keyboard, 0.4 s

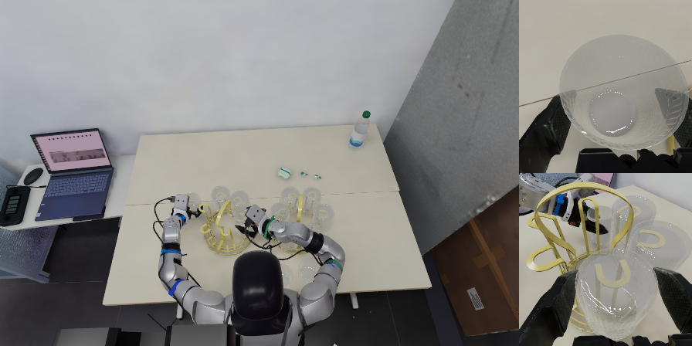R -85 960 443, -78 41 48, 51 -4 86, 70. L -304 1067 552, 21 55 81, 97 -1 -25, 76. Camera 1128, -2 83 55, 100 3 0

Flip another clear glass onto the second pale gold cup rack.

R> f2 x12 L> d1 r19 s1 x18
